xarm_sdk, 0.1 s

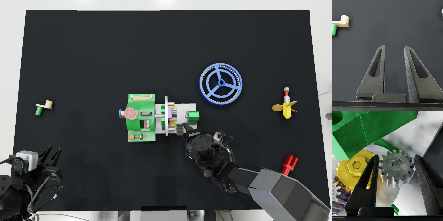R 364 -60 69, 64 35 -69, -73 -2 -68, 42. L 297 340 191, 78 -12 -61, -15 -99 0, 21. Camera 325 3 853, 14 0 -99, 0 -100 0
right.set_servo_cartesian([364.3, -59.9, 69.0, -135.2, 13.7, -75.0])
right.set_gripper_position(379)
left.set_servo_cartesian([297.2, 339.6, 190.5, 179.7, -52.0, -8.6])
left.set_gripper_position(195)

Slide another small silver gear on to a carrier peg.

right.set_servo_cartesian([365.0, -59.0, 69.8, -134.8, 13.7, -74.9])
right.set_gripper_position(0)
left.set_servo_cartesian([297.3, 339.5, 190.6, 179.6, -52.1, -8.6])
